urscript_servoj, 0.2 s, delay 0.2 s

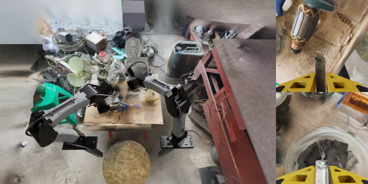R joints 38 110 84 -34 3 5, 380 -22 110, 42 27 -87, 53 -85 0, 12. L joints -42 77 61 -66 1 22, 184 143 142, 11 -11 -99, -89 -45 -5, 9. Camera -184 -35 988, 50 -3 -87, -1 -100 2
servoj([0.6603, 1.9265, 1.4579, -0.5887, 0.0563, 0.0922]) # right
rq_move(223) # right
servoj([-0.7320, 1.3354, 1.0704, -1.1538, 0.0136, 0.3811]) # left
rq_move(230) # left

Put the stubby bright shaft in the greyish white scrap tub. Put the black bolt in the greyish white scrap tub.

servoj([0.6466, 1.9129, 1.5018, -0.5813, 0.0756, 0.1067]) # right
rq_move(255) # right
servoj([-0.7320, 1.3337, 1.0722, -1.1538, 0.0136, 0.3811]) # left
rq_move(255) # left
